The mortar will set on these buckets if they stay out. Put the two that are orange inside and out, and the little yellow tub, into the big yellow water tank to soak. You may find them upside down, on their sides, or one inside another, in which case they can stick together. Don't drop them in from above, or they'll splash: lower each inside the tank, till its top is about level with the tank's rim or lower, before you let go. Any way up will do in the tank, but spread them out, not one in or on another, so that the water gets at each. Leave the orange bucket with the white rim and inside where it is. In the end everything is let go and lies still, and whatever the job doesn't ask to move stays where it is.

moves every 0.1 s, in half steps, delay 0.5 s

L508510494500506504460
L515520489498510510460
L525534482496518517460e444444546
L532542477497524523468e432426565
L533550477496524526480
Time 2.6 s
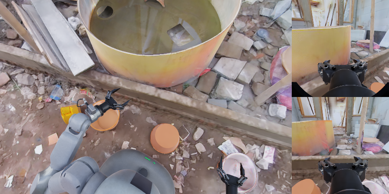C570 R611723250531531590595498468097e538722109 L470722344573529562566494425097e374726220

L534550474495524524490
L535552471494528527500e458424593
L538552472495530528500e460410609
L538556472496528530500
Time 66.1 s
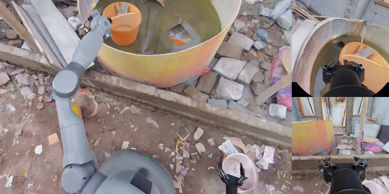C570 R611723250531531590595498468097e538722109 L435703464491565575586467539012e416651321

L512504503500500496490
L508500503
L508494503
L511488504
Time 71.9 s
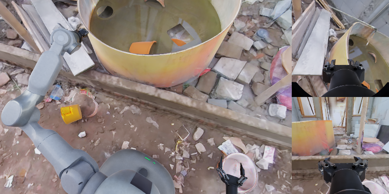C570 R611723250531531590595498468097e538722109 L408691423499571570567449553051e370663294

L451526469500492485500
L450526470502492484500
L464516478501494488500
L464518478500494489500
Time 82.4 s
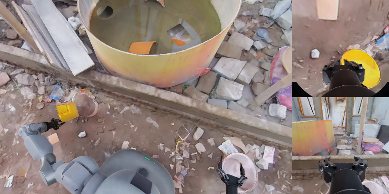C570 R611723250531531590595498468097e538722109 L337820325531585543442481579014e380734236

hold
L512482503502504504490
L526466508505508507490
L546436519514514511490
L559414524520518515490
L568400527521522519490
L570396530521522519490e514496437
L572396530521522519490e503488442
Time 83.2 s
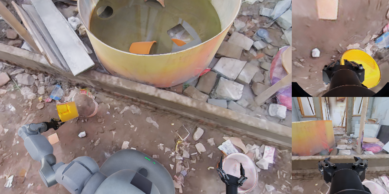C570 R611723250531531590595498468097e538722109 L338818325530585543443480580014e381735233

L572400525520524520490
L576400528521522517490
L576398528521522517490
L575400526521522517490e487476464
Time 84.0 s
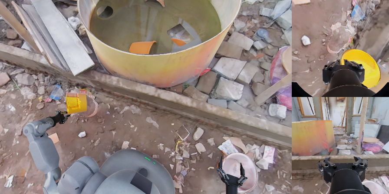C570 R611723250531531590595498468097e538722109 L364782333526578557474449582014e387736213

L572400525521522519490e471474498
L575398526521522517490e464470503
L576404524519522518490
L574402524521522517490
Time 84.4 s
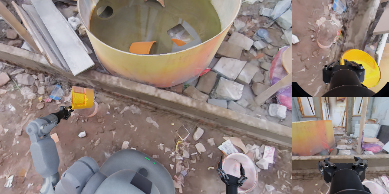C570 R611723250531531590595498468097e538722109 L379762338525573564493435576014e385732208

L573400523521522517490
L574400524521522517490
L577398525523522518490e457472547
L574400524522522516490e454466551
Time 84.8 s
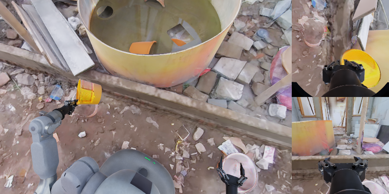C570 R611723250531531590595498468097e538722109 L393743343527566570512426566014e380728209

L573404523521522517490
L571402523521520517490
L573402523521522517490
L573400523521522517490
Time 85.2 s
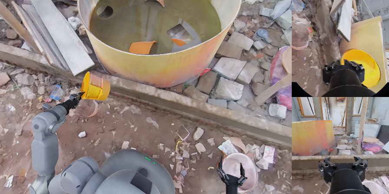C570 R611723250531531590595498468097e538722109 L408723348530560574531420552014e374726216

L571402523521520517490e462442589
L571402523521520517490e467434589
L571404521521522517490
L565406524520520515490
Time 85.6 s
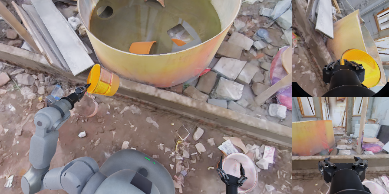C570 R611723250531531590595498468097e538722109 L422704352535553577547419534014e366718229

L561408524519518514490
L563408525520518515490
L568402525520520515490
L566410537518520516490
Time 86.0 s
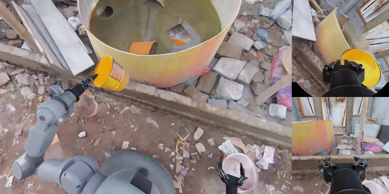C570 R611723250531531590595498468097e538722109 L437685356541546579561422514014e359707248

L560420548518516516490
L545450559513510514490
L534476564510508513490
L526490569507506512490
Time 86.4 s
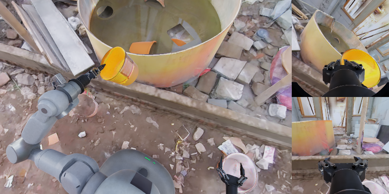C570 R611723250531531590595498468097e538722109 L451667361547541578571429495014e358694265

L516494546503502507490
L516496546503502507490
L522494560505504511490
L526496569505504511490
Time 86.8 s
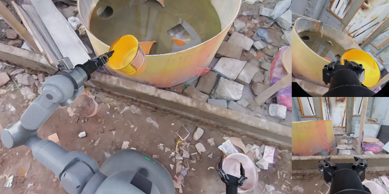C570 R611723250531531590595498468097e538722109 L463653370551537577576439479014e361680279

L515496550503502507490
L515498550503502507490
L523492562507504510490
L527496571506504513490
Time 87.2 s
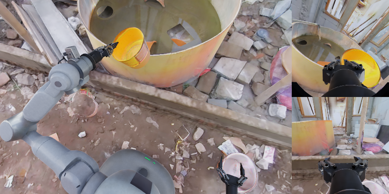C570 R611723250531531590595498468097e538722109 L467651381551538577580446474014e363673285

L514498551504502509490
L514496551503502507490
L520494561507504510490
L527494571507504512490
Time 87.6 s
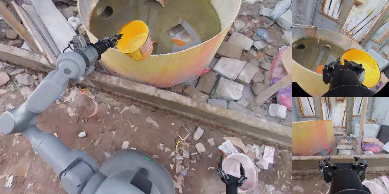C570 R611723250531531590595498468097e538722109 L472650392551538577582452469014e367665290

L514498551503502507490
L514496551503502507490
L521494563505504511490
L527496571506504513490e546448526
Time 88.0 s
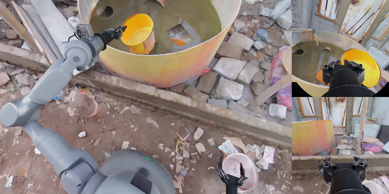C570 R611723250531531590595498468097e538722109 L477648403551538577584459465014e372659296

L512496552503500507490e530458513
L506500554504500509490
L517502563505504511490
L517510554502502510490
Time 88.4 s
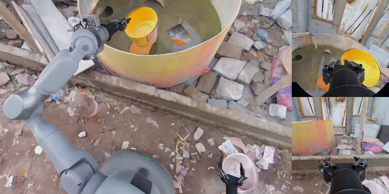C570 R611723250531531590595498468097e538722109 L481647414550539577586467461014e379653301

L503536536497500508490
L499560522492500506490e517482504
L497556514492500506490e511478500
L494550507493498505490
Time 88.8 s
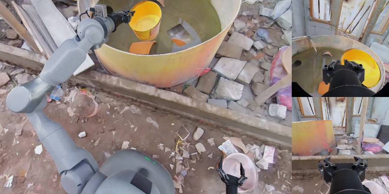C570 R611723250531531590595498468097e538722109 L486647425550540577587474457014e386645305

L496554502491500504490
L496562502489500505490
L495566502489500505490
L496568502489500505490e510488502
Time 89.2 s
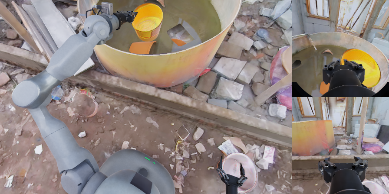C570 R611723250531531590595498468097e538722109 L488656431549545575587477457014e392642308

L497566499489500505490e512484501
L495560502491498504490
L495560504490500502490
L496562502491500504490
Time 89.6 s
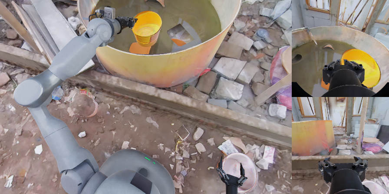C570 R611723250531531590595498468097e538722109 L487667431547551572588477458014e393641309

L495556502491498504490e518488505
L498548501493500503490e519484505
L495538504495500504490
L493528505495498502490
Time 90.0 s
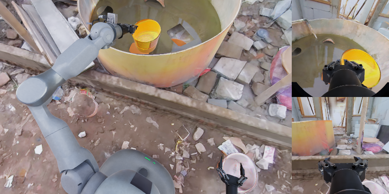C570 R611723250531531590595498468097e538722109 L487681431546558567589476460014e395640309

L499522503
L499512503
L499512503498500501490e513482499
L499512503e515478500
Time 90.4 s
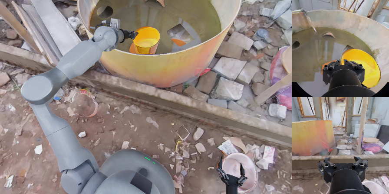C570 R611723250531531590595498468097e538722109 L487692431545563563589476462014e398640311

L495510504499500503490
L495510504
L498510501498500501490
L498514501
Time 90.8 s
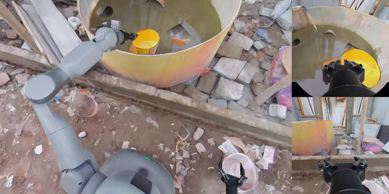C570 R611723250531531590595498468097e538722109 L486697431544565562589475463014e399640311

L499506503e513486501
Le513484499
L497494503
L499492503
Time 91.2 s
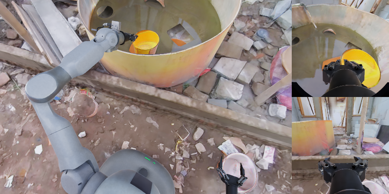C570 R611723250531531590595498468097e538722109 L486699431544566561590475463014e401637311

L499494503
L499494503
L499496503
L501496502
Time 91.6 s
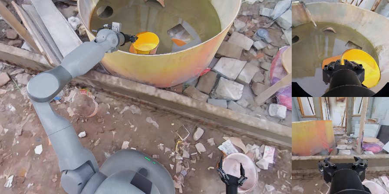C570 R611723250531531590595498468097e538722109 L486702431543567560590475463014e402636311

L501494502
L501496502
L501496502
L501496502
L501496502
L501496502
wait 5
L488500512502494504490
L478500525504486505490
L464502542509476505490
L453510551511472504490
L466510537508480503490
L464508538507478506490
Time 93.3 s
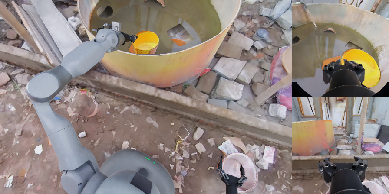C570 R611723250531531590595498468097e538722109 L486701431543567561590476464014e403636311

L457506547510472507490
L465506539509478505490
L461506541509478505490
L454504551511472504490
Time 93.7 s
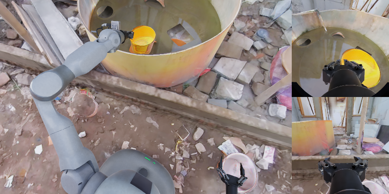C570 R611723250531531590595498468097e538722109 L479700440531564571595480477014e406636313

L464504542509478505490
L459504540508476503490
L448502547510470502490
L461506537508478503490
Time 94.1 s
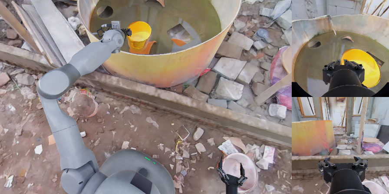C570 R611723250531531590595498468097e538722109 L471701448516560579598484492014e411637315

L464504522505482498490e507532512
L459504516503480492490e495532509
L454508514502480490490
L454508514503480492490
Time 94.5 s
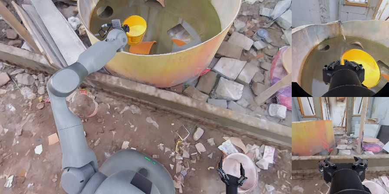C570 R611723250531531590595498468097e538722109 L463701457499554584599486510014e418640318

L440510513503474488490
L430510511504470483490
L449506507501480488490e492532506
L447508508501478488490e492538506
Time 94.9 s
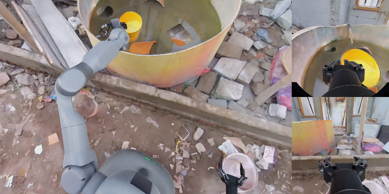C570 R611723250531531590595498468097e538722109 L456702462489551585596483523014e421645320

L440514507501474482490
L447510508503478486490
L455504507502482490490
L462508503500484491490
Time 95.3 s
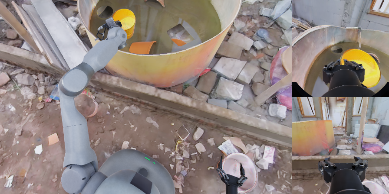C570 R611723250531531590595498468097e538722109 L445703464479551584589474538014e422649322

L463506505501484493490e504528505
L467506504501486493490e504530505
L478512501500490491490
L485506500501494497490
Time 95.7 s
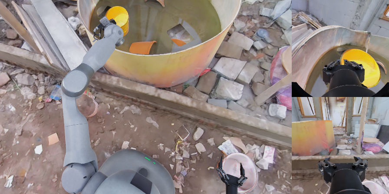C570 R611723250531531590595498468097e538722109 L435704466472552581579465550014e422654323

L487506501499496498490
L489506500498494496490
L483504501500494496490
L483506501501494497490e503516501
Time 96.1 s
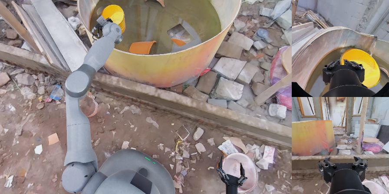C570 R611723250531531590595498468097e538722109 L428705467467553578571460558014e424658324

L481508502501492497490e505518502
L487510499498494496490
L495504498
L497504497
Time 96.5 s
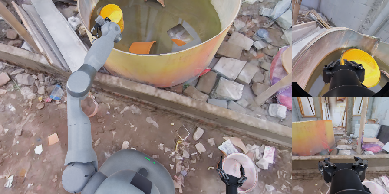C570 R611723250531531590595498468097e538722109 L426705467465553577569458560014e425659324

hold
hold
hold
hold
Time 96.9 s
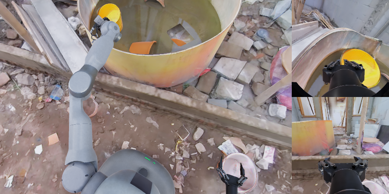C570 R611723250531531590595498468097e538722109 L424705468464553576566456562014e427661324

hold
hold
L500500500500500500540
L500500500500500500540
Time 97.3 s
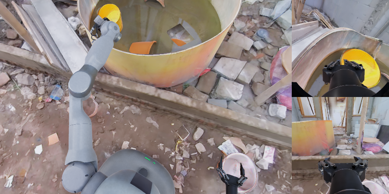C570 R611723250531531590595498468097e538722109 L424706468464554576566457562014e426661324

L500500500500500500538
L500500500500500500519
L500500500500500500506
hold
hold
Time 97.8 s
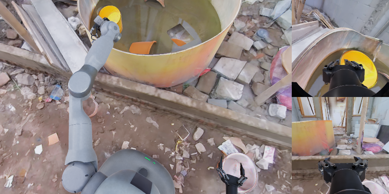C570 R611723250531531590595498468097e538722109 L424706468464554576565457562028e426661324

hold
hold
hold
hold
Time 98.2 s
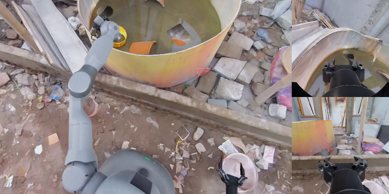C570 R611723250531531590595498468097e538722109 L424706468464554576565457562057e426661324

hold
hold
L511488495500504500500
L522474490498508501500
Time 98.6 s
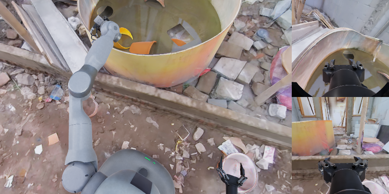C570 R611723250531531590595498468097e538722109 L424706468464554576565457562057e426661324

L542448482497512499500
L559434476496518500500
L568422475496522500500
L569422472496522500500
L562420466496522500500
L555422461496522500500
L532424442495524498539
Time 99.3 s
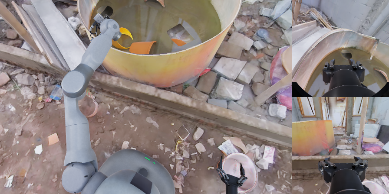C570 R611723250531531590595498468097e538722109 L429699465468555577569457559057e421657323

L515426426495528498539
L499432418495530498529
L500436415495532498510
L499440418495530498500
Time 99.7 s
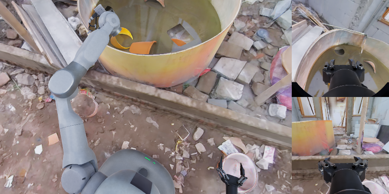C570 R611723250531531590595498468097e538722109 L441683459480558579577460549057e414649320

L496440421495528498500
L500452439496522500500
L497462458497514499500
L501484478500508500500
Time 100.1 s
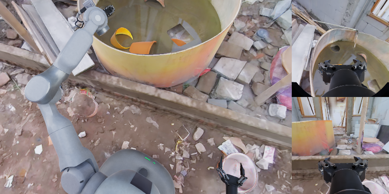C570 R611723250531531590595498468097e538722109 L442669444496562579585461535095e398646312

L499494494
hold
hold
hold
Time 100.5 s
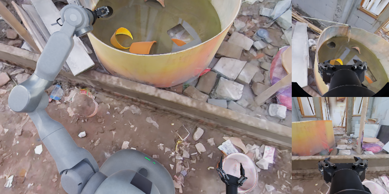C570 R611723250531531590595498468097e538722109 L440658430510565575589461522095e386647306

hold
hold
hold
hold
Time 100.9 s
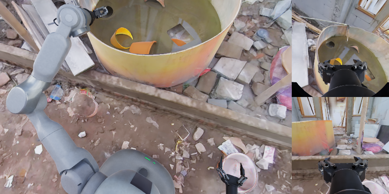C570 R611723250531531590595498468097e538722109 L440657428511565576590461520095e385647305

hold
hold
hold
hold
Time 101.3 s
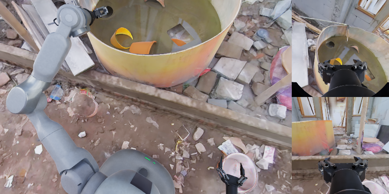C570 R611723250531531590595498468097e538722109 L440657428512565576590461520095e385647305

hold
hold
